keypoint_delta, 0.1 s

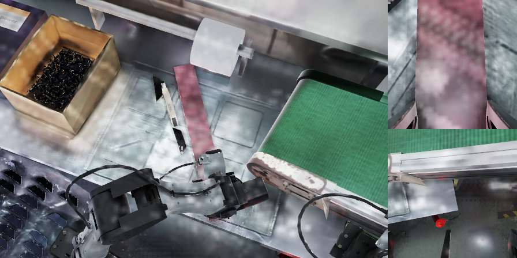R 325 838 113, 24 87 42, 86 0 -51, 98. L 47 1140 323, -10 85 52, 98 -1 22, 59. Camera 1154, 0 92 38, 100 0 0

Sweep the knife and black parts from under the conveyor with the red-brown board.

L491501505468502486546499511
